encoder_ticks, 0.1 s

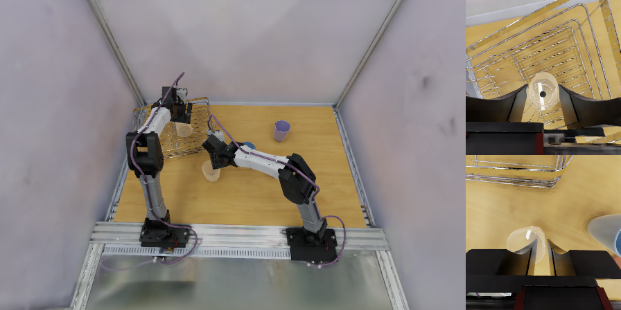R joints 57 120 97 -36 16 33, 300 99 86, 50 27 -82, 35 -93 -9, 23. L joints 0 121 102 -31 5 7, 540 292 110, 64 -9 -77, -15 -99 -1, 67. Camera -170 16 945, 52 1 -86, 3 -100 0
2692,3410,3152,1640,2225,2425,23,2044,3429,3211,1699,2101,2125,67

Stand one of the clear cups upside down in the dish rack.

2690,3413,3138,1648,2223,2424,0,2046,3420,3204,1714,2107,2123,86
